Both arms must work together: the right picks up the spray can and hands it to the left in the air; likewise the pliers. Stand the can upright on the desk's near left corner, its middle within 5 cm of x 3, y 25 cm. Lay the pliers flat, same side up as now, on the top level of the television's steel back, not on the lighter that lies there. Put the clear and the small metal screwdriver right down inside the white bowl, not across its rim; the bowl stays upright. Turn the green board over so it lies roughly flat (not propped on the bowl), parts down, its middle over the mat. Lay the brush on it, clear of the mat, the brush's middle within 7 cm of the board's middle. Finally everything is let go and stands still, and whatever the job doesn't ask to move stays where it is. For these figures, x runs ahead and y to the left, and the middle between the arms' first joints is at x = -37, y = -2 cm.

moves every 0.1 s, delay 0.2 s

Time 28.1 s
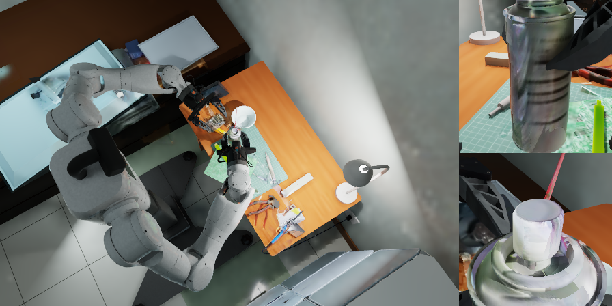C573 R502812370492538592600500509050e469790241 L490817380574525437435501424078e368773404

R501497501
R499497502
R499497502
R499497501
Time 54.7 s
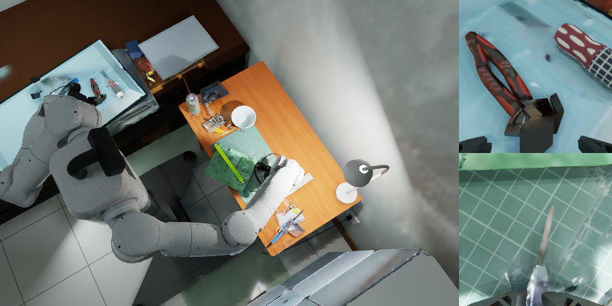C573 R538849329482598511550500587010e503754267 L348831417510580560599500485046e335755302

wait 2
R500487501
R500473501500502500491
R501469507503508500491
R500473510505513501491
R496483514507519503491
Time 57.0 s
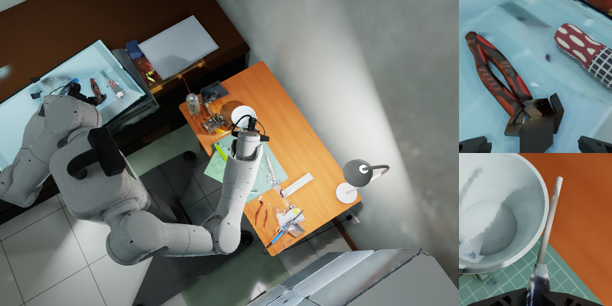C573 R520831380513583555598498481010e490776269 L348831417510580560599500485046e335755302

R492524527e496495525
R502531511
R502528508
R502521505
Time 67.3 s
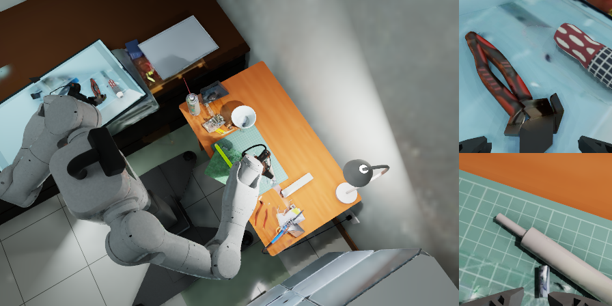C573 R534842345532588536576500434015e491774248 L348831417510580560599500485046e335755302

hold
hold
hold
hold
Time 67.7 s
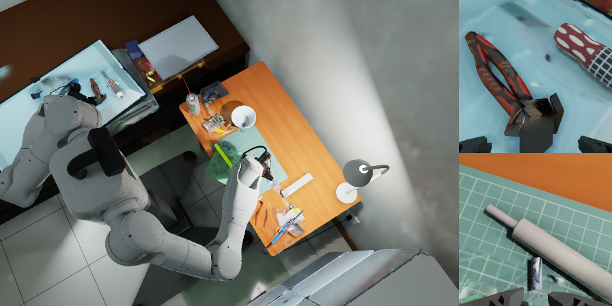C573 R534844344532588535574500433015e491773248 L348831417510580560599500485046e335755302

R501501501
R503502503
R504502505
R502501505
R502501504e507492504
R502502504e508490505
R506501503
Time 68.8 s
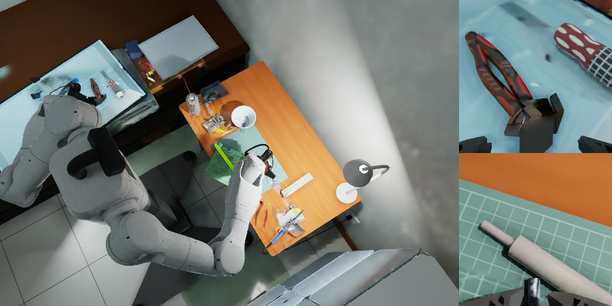C573 R536845346532588535574500433015e494770251 L348831417510580560599500485046e335755302

R501503503e505494504
R501503502e505493503
R502504500
R502506500
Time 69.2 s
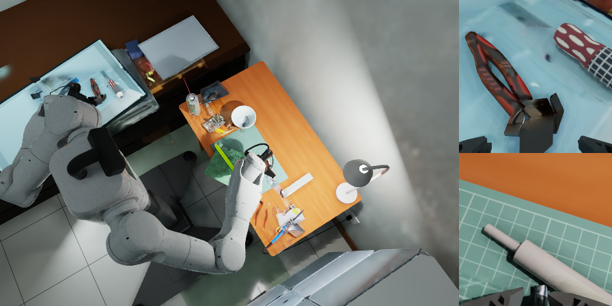C573 R536847348532588536574500433015e494770252 L348831417510580560599500485046e335755302

R501506501
R500506501
R499505500
R499505500
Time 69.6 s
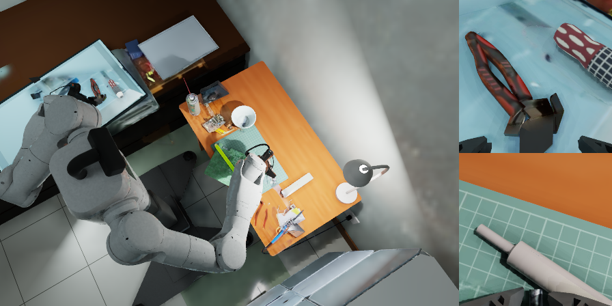C573 R537848348532588535574500433015e495769253 L348831417510580560599500485046e335755302

R499505501
R499506501
R498506501
R498507499
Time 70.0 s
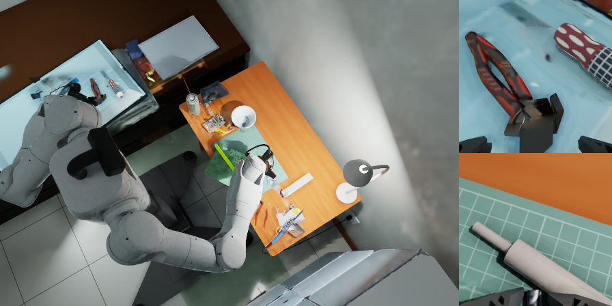C573 R537850348532588536574500433015e495770253 L348831417510580560599500485046e335755302

R500500500500500500500
R500500500
hold
hold
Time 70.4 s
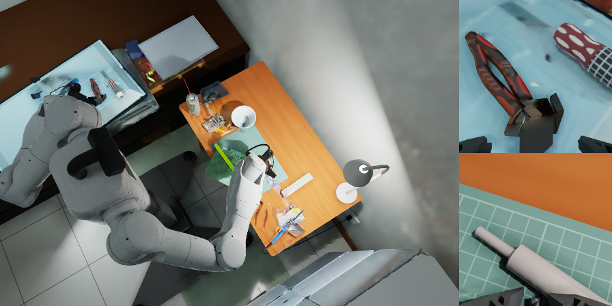C573 R538850348533587536574500433015e495770254 L348831417510580560599500485046e335755302

R500501500500500500484
R500501500500500500484
R499501500500500500494
R499501500500500500494
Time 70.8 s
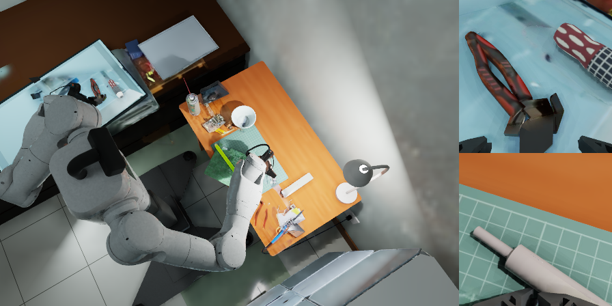C573 R538850348533587536574500433006e495770254 L348831417510580560599500485046e335755302

R499500500500500500494
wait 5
R500499500
R500498500
R501497500
R501496500
R502495500
R502496500
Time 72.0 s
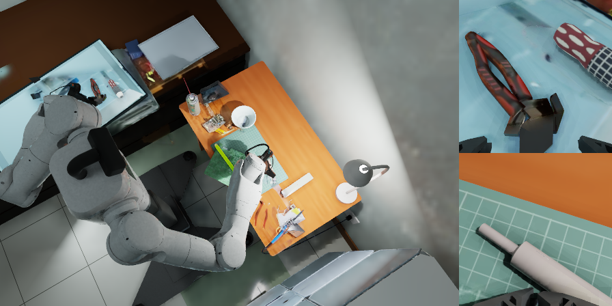C573 R537850348532588536574500433006e495770254 L348831417510580560599500485046e335755302

R503497500
R503497500
R503497500
R503497501
R502498501
hold
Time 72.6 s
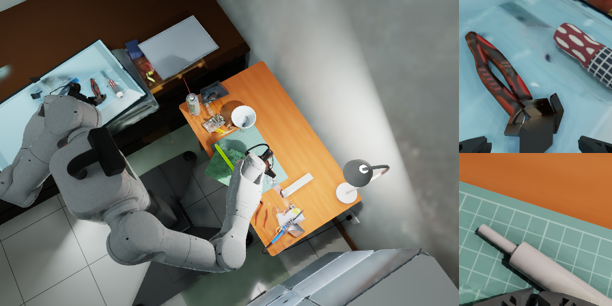C573 R537849348533587536574500433006e495770253 L348831417510580560599500485046e335755302

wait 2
R500486501500499500495
R499472502501498500495
R497467512503491499495
R493472518503485498495
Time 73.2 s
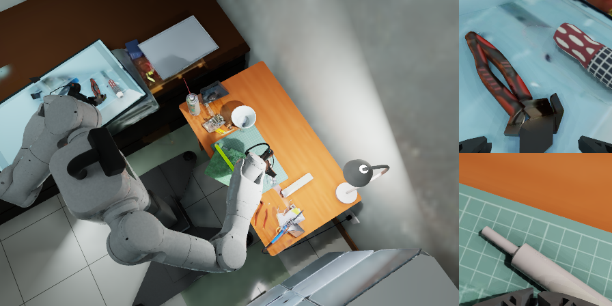C573 R537845348532588536575500434006e496769253 L348831417510580560599500485046e335755302

R487479528504479497495
R484483535505474497495
R478488543503478498495
R477489550503484498495
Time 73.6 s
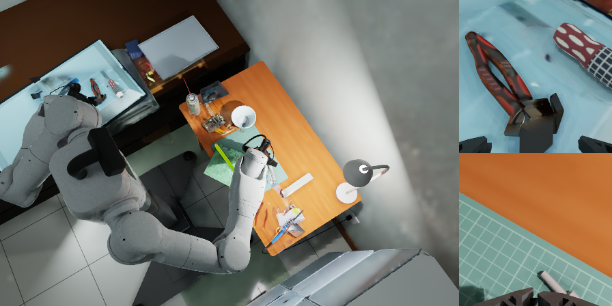C573 R533835358523584548589501455006e498764254 L348831417510580560599500485046e335755302

R469491557502489499495
R471494556501494499495
R469497556501495500495
R471500552501497499495
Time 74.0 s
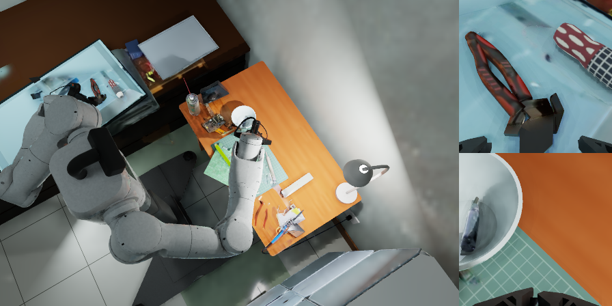C573 R523831378515582555596500474006e500762267 L348831417510580560599500485046e335755302

R482514538
R489528525e488502530
R498536510e490503521
R500533506
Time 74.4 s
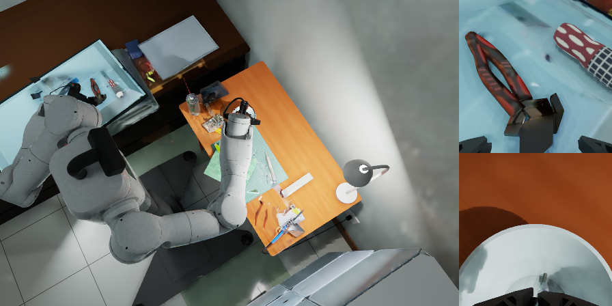C573 R514831396513581557597500477006e496764283 L348831417510580560599500485046e335755302

R501525504
R499520502
R499510501499499501514
R498505499499499501510
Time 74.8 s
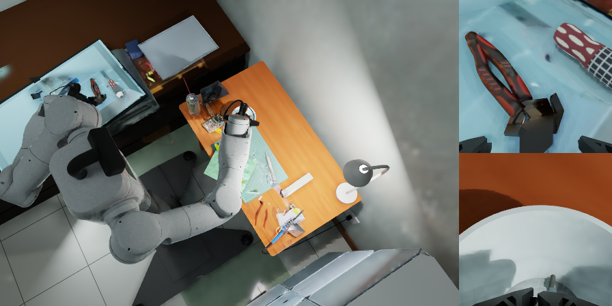C573 R514844400514581557597500477006e492765291 L348831417510580560599500485046e335755302

R500501500500500500507
hold
hold
hold
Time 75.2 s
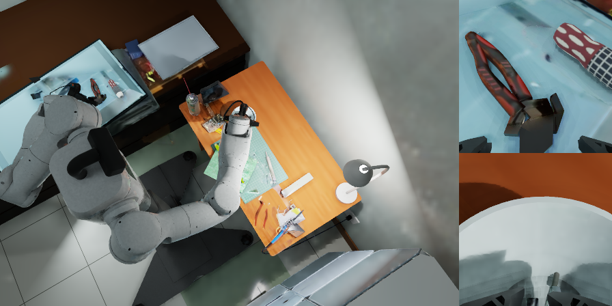C573 R514846400512582556597501477015e491765292 L348831417510580560599500485046e335755302

R499492497
R498483494
R499471490
R499462489
R498462483
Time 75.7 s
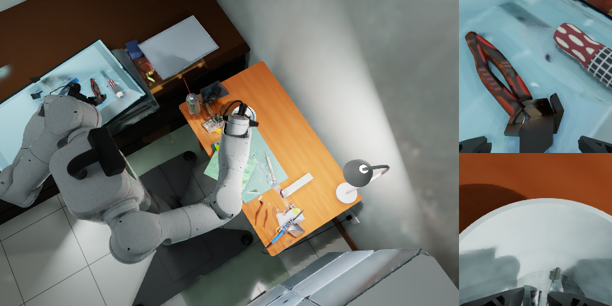C573 R513842398512582556597501477015e493765288 L348831417510580560599500485046e335755302

R496466477
R497478476
R496487479
R497496487
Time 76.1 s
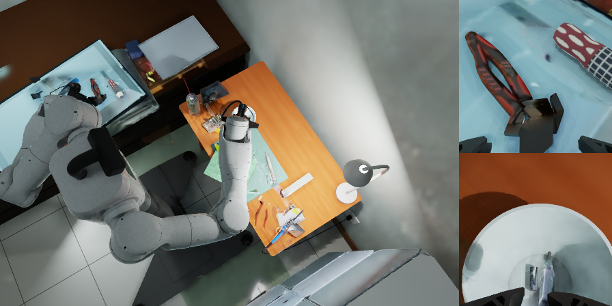C573 R512830392513582556597500477015e498762279 L348831417510580560599500485046e335755302

R499500495
hold
hold
hold
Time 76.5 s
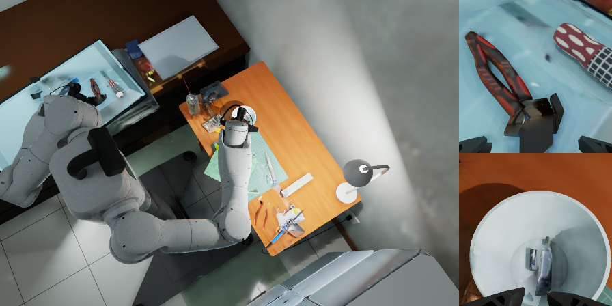C573 R511826386513582556597500478015e499762273 L348831417510580560599500485046e335755302

hold
hold
hold
hold
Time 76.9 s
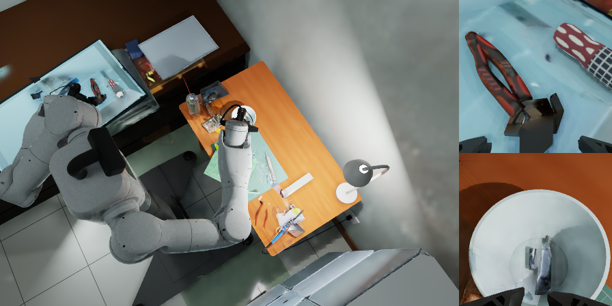C573 R511827386513582556597500477015e499762273 L348831417510580560599500485046e335755302

hold
hold
hold
hold
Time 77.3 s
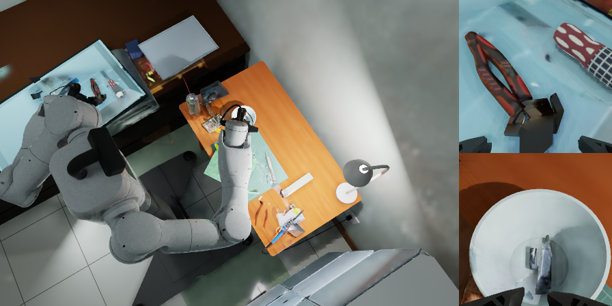C573 R511827386513582556597501477015e499762273 L348831417510580560599500485046e335755302

hold
hold
hold
hold
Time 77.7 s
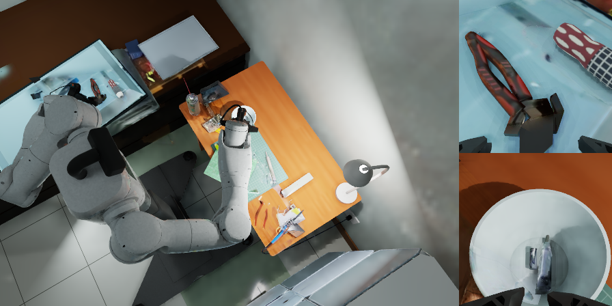C573 R511827386513582556597501477015e499762273 L348831417510580560599500485046e335755302

done
